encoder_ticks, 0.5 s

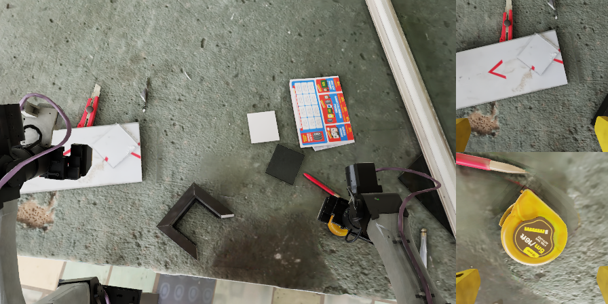R joints 10 86 58 -59 3 27, 253 -272 77, 6 -4 -100, -30 -95 3, 88. L joints 13 77 98 -83 5 11, 278 359 303, 47 2 -88, 2 -100 -1, 94. Camera 59 -7 1053, 33 4 -94, 13 -99 0
2165,3026,2704,1376,2081,2359,88,2194,2927,3161,1109,2105,2171,94

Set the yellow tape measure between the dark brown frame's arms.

2157,3058,2659,1472,2078,2346,87,2194,2927,3161,1109,2105,2171,94
